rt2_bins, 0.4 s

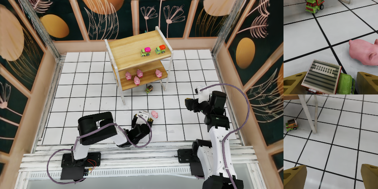R 257 -296 175, 80 21 -57, 25 -97 0, 65. L 225 -40 15, 83 -36 -43, -40 -92 0, 56. Camera -178 -9 967, 51 -2 -86, -3 -100 0

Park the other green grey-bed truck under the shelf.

0 128 128 128 128 128 128 76 128 128 127 128 128 128 129
